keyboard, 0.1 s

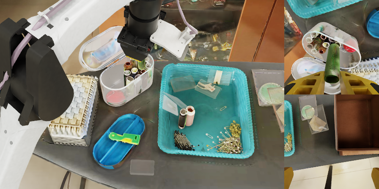R 418 405 327, 8 88 47, 98 1 -19, 94. L -7 533 537, -7 97 21, -38 17 -91, 16. Camera 709, 0 79 61, 100 0 0

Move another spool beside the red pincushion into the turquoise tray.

L> d19 f2 s12 e4 x5
